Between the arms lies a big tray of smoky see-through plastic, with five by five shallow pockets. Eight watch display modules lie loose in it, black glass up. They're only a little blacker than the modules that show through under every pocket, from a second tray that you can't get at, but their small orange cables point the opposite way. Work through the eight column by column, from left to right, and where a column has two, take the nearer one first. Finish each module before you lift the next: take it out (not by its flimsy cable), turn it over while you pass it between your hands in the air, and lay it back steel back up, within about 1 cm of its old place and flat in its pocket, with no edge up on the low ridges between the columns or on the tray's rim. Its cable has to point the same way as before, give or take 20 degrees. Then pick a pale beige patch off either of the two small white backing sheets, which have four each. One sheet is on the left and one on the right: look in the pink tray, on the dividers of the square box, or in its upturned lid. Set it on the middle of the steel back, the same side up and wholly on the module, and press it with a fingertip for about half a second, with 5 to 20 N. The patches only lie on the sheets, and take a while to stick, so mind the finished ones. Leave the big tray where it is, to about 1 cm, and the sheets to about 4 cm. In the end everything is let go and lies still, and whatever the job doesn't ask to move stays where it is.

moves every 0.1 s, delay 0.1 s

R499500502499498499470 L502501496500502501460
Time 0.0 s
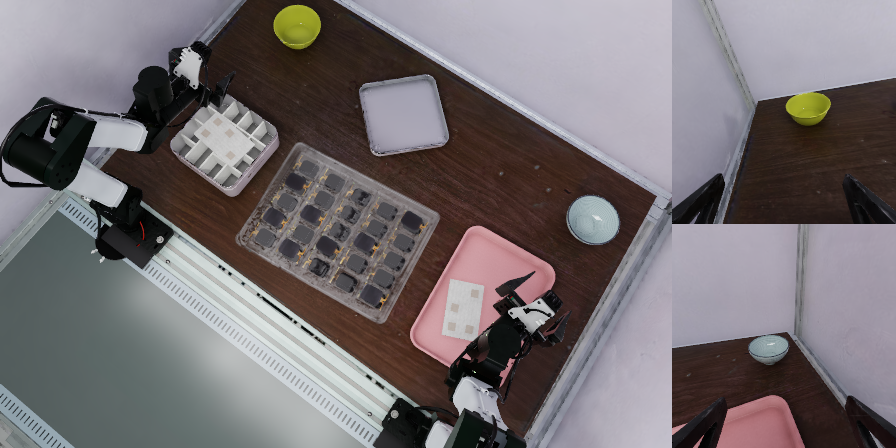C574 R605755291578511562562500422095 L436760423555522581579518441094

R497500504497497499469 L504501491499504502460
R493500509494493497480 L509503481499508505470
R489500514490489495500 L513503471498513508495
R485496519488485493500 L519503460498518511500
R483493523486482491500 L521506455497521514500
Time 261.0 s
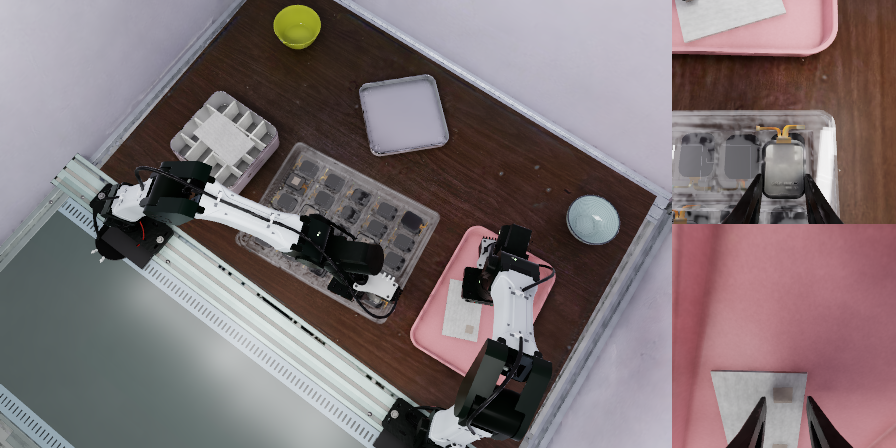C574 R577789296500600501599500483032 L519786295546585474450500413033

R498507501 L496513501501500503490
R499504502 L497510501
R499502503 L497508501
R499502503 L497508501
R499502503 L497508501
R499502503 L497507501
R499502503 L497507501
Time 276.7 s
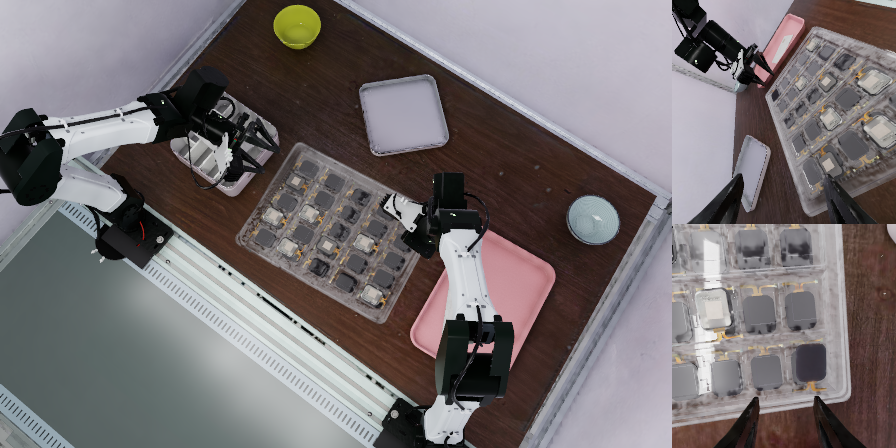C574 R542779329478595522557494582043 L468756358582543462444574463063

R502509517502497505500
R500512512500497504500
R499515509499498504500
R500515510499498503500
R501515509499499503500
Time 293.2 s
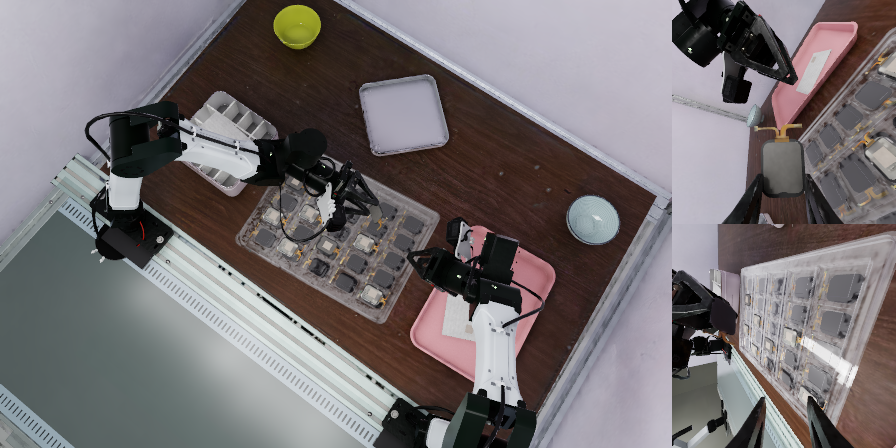C574 R541765309439565545564574480033 L521761334585530457454581464033

R538512462490500473500 L518521507488484526490
R538512463490500473500 L517524506487484526490
R539512463490500473500 L516523506487484526490
R539512463491501473500 L514522505487484526490
R540513462490501473500 L514520504488484526490
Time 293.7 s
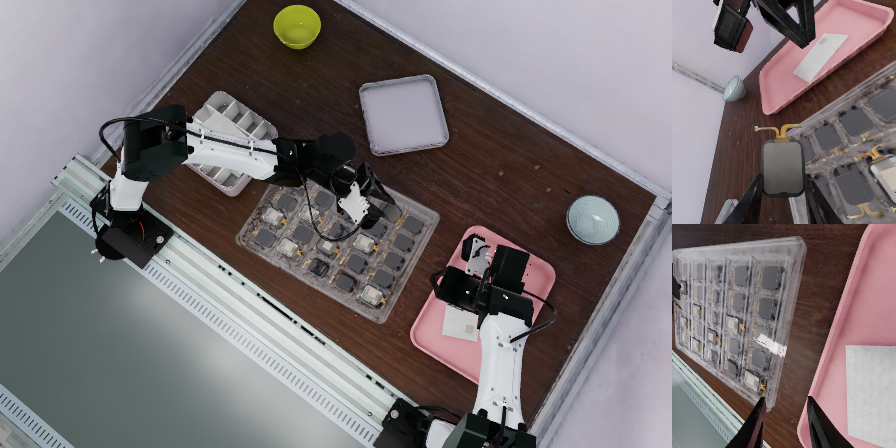C574 R554769299464586537585546475033 L529766335582547466442561445033

R539515461490501474500 L513520504488484526490
R538518459488502474500 L512520504488484526490
R537520459488502475500 L511521504488484526490
R532522461487502479500 L510522503488484526490
R528523465487502482500 L508522503488484526490
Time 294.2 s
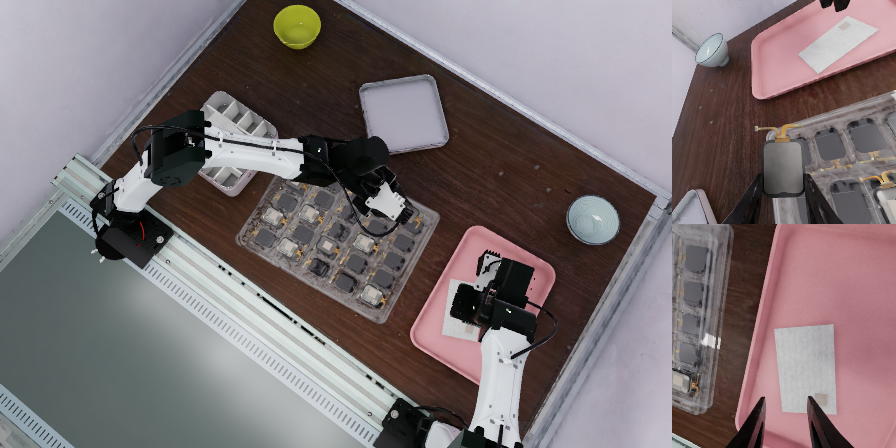C574 R567774289494596528595514472033 L538770336572563472441537428033

R520526471487501489500 L506523502488485526490
R512528476487501495500 L503523501489486525490
R507524482489501498500 L497519501492490520490
R503524484489502501500 L492521500494492518490
R500521485491502502500 L490521500495494515490
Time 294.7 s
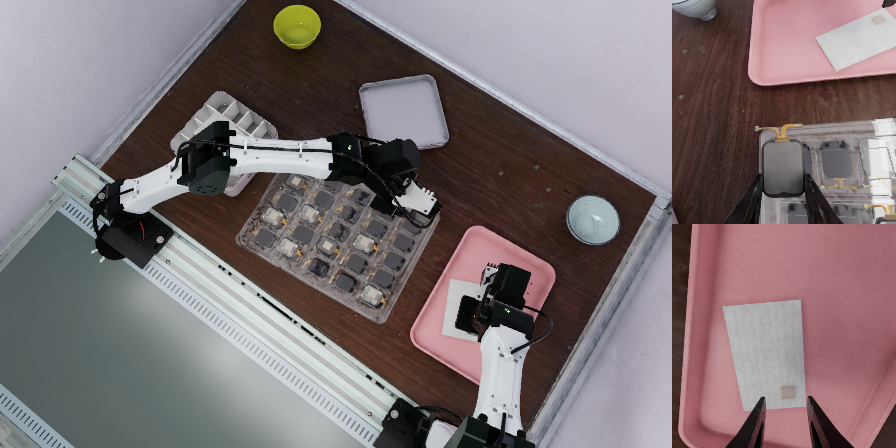C574 R573782282504599514596500472033 L544776336560576474447514417033

R498521485491502503500 L495517500496495512490
R498516487494502503500 L496513500497497509490
R498511488496502502500 L495511500498498507490
R498507489497502502500 L494509500499499505490
R498506489497502502500 L496508500499499504490
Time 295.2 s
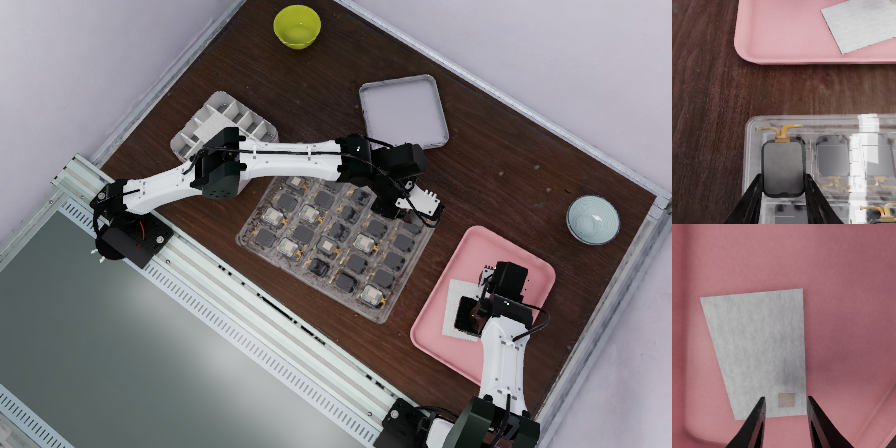C574 R573786281503600508596499472033 L543782336552582474450504414033

R498506488497502502500 L498509500499500503490
R498506488497502502500 L498511500499500503490
R498505489498502502500 L498509500
R498503493 L498504500
R499500497
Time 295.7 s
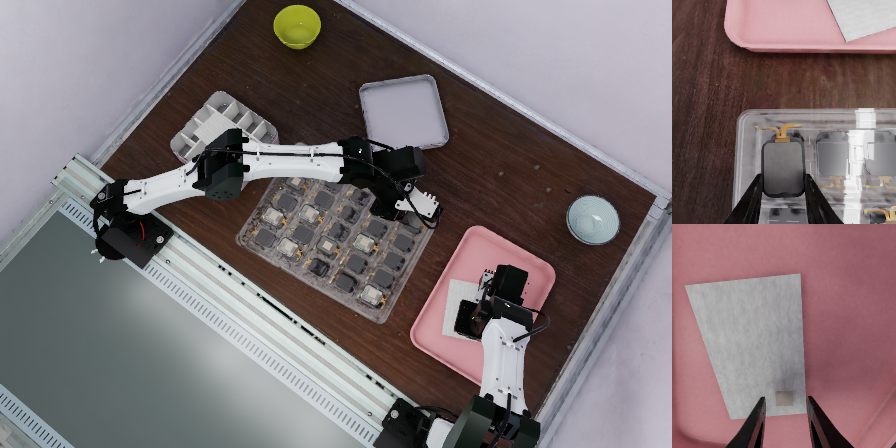C574 R573788278502600506596500470033 L542785336549583474450502413033

hold
R500498500
R500498500
R499498500 L499500500500500501504
R499498500
L499500500500500501490
hold
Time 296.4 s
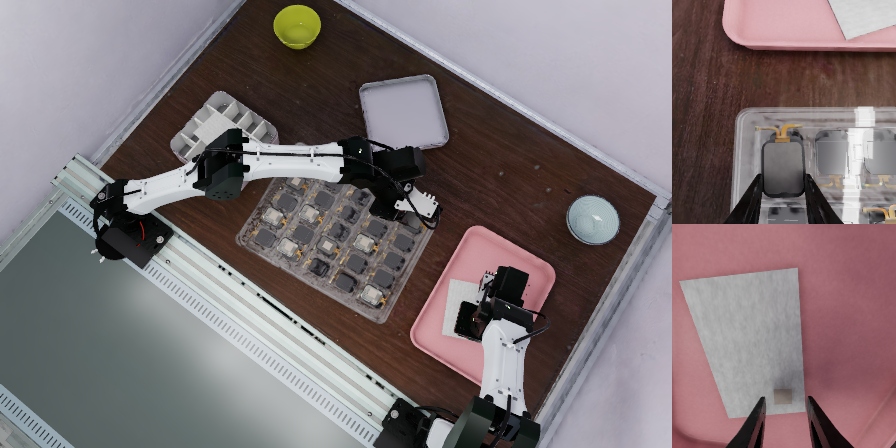C574 R573788278502600506595500470033 L541786336548584474450502413033

hold
hold
hold
hold
hold
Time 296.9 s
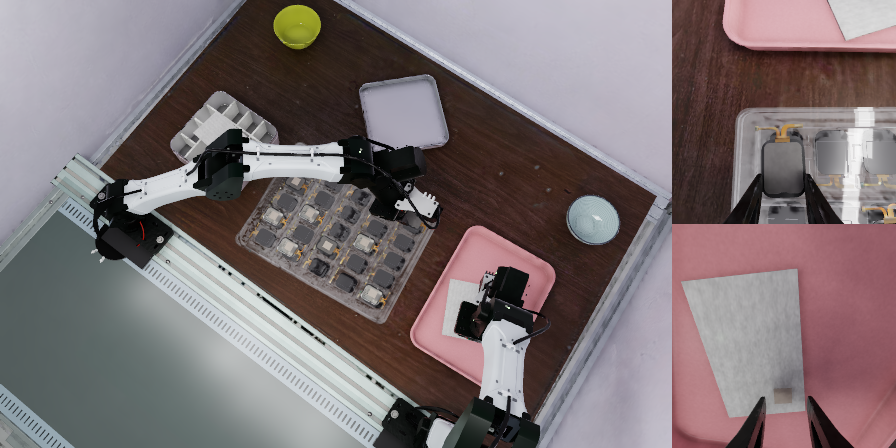C574 R573788278502600506595500470033 L541785336548584474450502413033

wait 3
R498503500498498500500 L500504500
R497505499497497501500 L499507500500499501490
R497507499496497501500 L499509500
R497509498495498502500 L498512501
R497511497495498502500 L498515501500500502490
R498510498496498502500 L498515500
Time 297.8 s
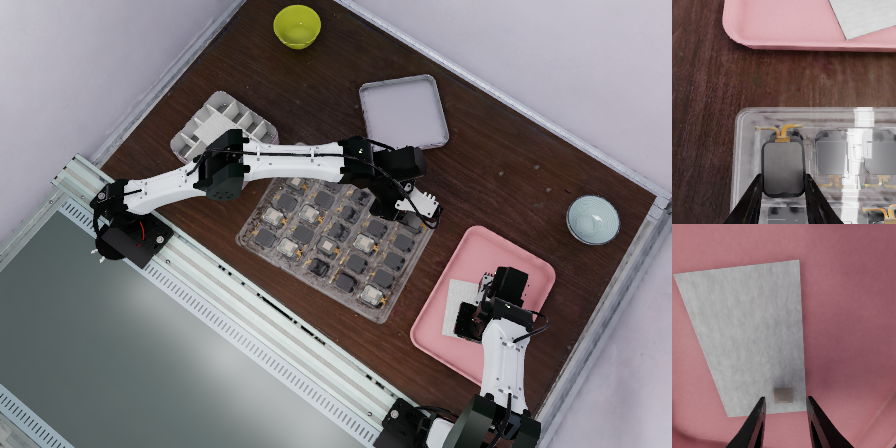C574 R573789277501600504595500470033 L541786336548584474450501413033

R498508498496498501500 L499512500
R498509498496498501500 L499508501
R498508499496498501500 L500504501
R498507499497498501500 L500502501
R498505500498498501500 L500502500
